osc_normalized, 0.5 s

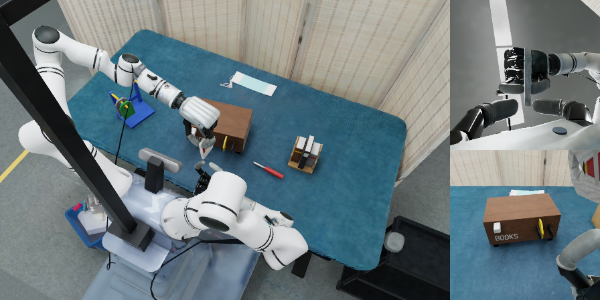R 188 -89 280, 41 31 86, -10 95 -29, 16, tips -1 97 117, -15 113 148, -15 87 76, -34 78 72, -51 80 66. L 204 -67 338, -60 -27 -75, 10 -96 27, 7, tips 0 96 114, 21 109 145, 21 87 84, 37 78 73, 54 80 67. Camera -237 -341 1155, 48 22 -85, 42 -91 1

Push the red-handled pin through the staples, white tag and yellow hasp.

[0.143, -0.140, -0.108, -0.394, -0.395, 0.023, 0.46, -0.002, -0.005, 0.012, 0.000, 0.014, 0.005, 0.000, 0.000, 0.000, 0.000, 0.000, 0.000, 0.000, 0.000, 0.000, 0.025, 0.023, -0.071, 0.023, -0.088, -0.014, 1.00, 0.000, 0.000, 0.000, 0.000, 0.000, 0.000, 0.000, 0.000, 0.000, 0.000, 0.000, 0.000, 0.000, 0.000, 0.000]
